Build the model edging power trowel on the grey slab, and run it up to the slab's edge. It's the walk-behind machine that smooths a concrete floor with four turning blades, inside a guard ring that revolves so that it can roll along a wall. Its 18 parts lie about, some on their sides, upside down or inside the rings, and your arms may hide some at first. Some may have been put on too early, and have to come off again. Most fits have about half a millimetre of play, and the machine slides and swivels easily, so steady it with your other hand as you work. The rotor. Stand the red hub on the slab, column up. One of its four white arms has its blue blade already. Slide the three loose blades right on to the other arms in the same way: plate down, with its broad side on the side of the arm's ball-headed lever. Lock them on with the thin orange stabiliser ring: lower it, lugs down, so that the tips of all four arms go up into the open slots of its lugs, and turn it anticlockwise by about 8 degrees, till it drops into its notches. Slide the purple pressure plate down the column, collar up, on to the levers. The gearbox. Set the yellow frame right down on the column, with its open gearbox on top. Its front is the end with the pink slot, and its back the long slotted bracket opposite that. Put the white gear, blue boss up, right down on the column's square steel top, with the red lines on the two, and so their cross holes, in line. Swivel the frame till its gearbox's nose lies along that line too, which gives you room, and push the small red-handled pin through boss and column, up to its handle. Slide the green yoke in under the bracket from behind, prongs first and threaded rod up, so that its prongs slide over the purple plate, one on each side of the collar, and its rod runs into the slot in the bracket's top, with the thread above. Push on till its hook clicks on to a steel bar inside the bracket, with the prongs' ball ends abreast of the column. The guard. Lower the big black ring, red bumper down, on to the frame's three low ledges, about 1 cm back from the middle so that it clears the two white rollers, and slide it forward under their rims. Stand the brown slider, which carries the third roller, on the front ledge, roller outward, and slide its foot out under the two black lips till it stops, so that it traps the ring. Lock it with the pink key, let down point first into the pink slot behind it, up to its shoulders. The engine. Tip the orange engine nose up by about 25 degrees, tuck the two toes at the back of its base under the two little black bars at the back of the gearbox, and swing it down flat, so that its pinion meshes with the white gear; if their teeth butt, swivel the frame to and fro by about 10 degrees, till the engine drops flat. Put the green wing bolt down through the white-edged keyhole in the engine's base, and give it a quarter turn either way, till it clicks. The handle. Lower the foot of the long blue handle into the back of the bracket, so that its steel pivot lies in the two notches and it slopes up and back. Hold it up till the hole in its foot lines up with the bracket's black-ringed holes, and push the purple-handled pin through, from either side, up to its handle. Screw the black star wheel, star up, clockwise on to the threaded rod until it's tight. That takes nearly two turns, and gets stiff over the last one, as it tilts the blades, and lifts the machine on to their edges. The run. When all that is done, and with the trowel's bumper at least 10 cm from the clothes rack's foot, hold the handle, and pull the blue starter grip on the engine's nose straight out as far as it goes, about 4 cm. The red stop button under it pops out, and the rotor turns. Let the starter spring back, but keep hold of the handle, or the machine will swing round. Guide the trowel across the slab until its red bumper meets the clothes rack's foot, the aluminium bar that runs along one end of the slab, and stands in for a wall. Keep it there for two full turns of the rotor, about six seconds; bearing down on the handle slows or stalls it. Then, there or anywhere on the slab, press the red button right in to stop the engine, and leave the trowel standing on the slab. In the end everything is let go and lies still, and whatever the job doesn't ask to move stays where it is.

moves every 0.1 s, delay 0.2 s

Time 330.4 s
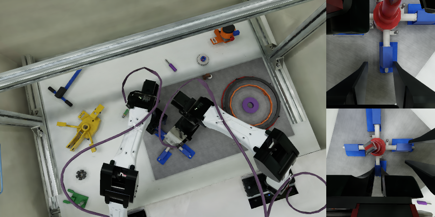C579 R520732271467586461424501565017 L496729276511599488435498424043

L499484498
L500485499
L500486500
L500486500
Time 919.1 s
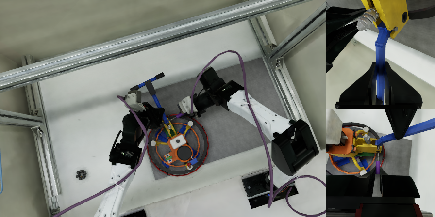C579 R518719287423553465455494589013 L498705292539549578421562501014

R493499496
R493500497
R494500497
R496500498
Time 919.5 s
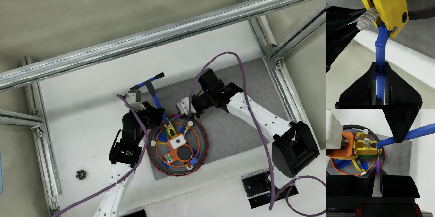C579 R516719286423553465456494590013 L498705292539550577421562500014

R497500500
R498500500
R498500500
R498500500
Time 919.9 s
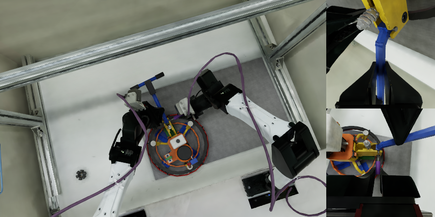C579 R515719285423553465456495590013 L498705292539550577421562499014

R498500500
R498500500
hold
hold
hold
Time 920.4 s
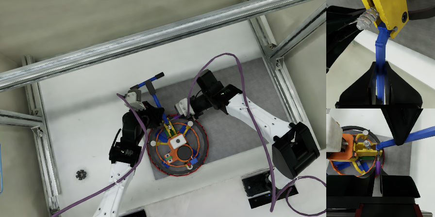C579 R515719285423553466457495590014 L498705292539550577421562499014

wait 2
R498500500
R498499500
R496499499
R495499498 L502499500
R493499497 L502499500
R491499496 L502499500
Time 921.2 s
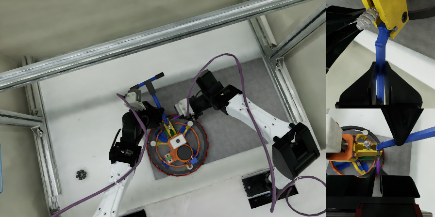C579 R515719285423554466457494590013 L497705292539550577421562499014

R490499495
R488499495 L502498501
R487499494501498502490 L503499500
R485499493501498503490 L503498500
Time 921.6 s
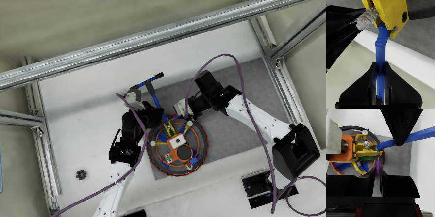C579 R515718285423555468458495591013 L497705292539551577421562499014

R484499492501497503490 L504498500
R483499491501497503490 L504498500
R485499492501497503490 L504498500
R486499492500497503490 L505498500
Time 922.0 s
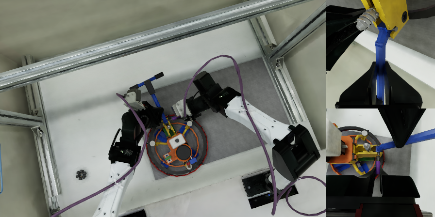C579 R513718285423555468459495591013 L497705292539551577421561500014

R487499493500497503490 L505498500
R490499495500497503490 L505498500
R490499495500497503490 L505498500
R490499495500497503490 L504499500
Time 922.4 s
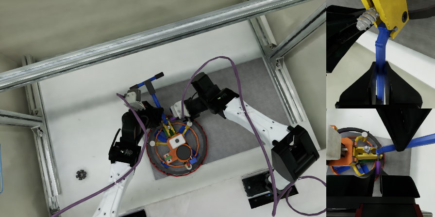C579 R512719284423556468459494591013 L497705292539551577421561500014

R490499495500497503490 L504498500
R490499495500497503490 L504499500
R490499495500497503490 L504498500
R490499495500497503490 L504498500
R490499495500497503490 L504498500
R490499495500497503490 L504498500
R490499495500496503490 L504499500
R491499496500496504490 L504499500
R491499496500495505490 L504498500
R491499497500494506490 L504499500
R491499496501493506490 L504499500
R491499496501493507490 L504499500
R491499495502493508490 L504499500
R491499494503494508490 L504499500
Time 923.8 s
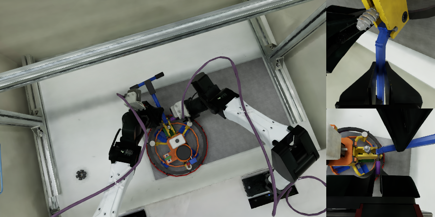C579 R512719284423556468458493591013 L497705292538551577421561500014

R491499494503494508490 L503499500
R492499494502494507490 L504499500
R492498494500495505490 L504498500
R492498494498495504490 L504498500
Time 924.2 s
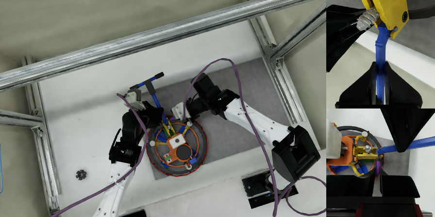C579 R512719284422555469457490590013 L497705292538551577420561499014

R492498495496495503490 L503498500
R492498496494496502490 L503499500
R493498497492496501490 L503499500
R494498497490497500490 L502499500
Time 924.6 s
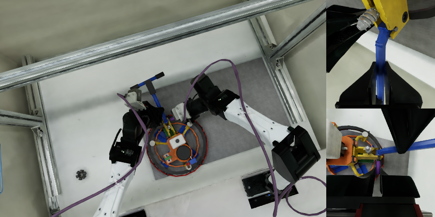C579 R512719284422554468456489589013 L497705292538551577421561499014

R495498497491497500490 L502499500
R496498497493497501490 L502499500
R495498497495497503490 L502499500
R495498496497497504490 L502499500
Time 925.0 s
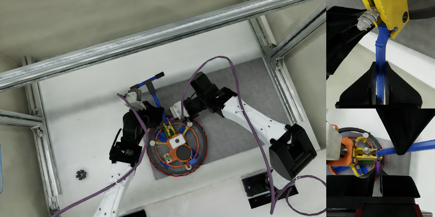C579 R511719284424555466455493589013 L497705292538551577421561499013

R495498495497497504490 L502499500
R495498495498497504490 L502499500
R495498495498497504490 L502499500
R495498495498497504490 L502499500
R495498495498497504490 L502499500
R495498495498497504490 L502499500
R495499495498497504490 L502499500
R495498495498497504490 L502499500
R495498495498497504490 L502499500
R495498495498497504490 L502499500
R495499495499497504490 L502499500
R494499495500497505490 L502499500
R494499494500497505490 L502499500
R493498494502497505490 L502499500
R494498494502497504490 L502499500
R495498494501498503490 L503499500
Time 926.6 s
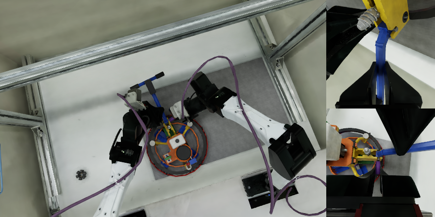C579 R510719283423553465455492589014 L497705292538551577421561499013

R495498494 L503499499
R494498494499498502490 L503498500
R500500500500500500490 L503498500
L503498500
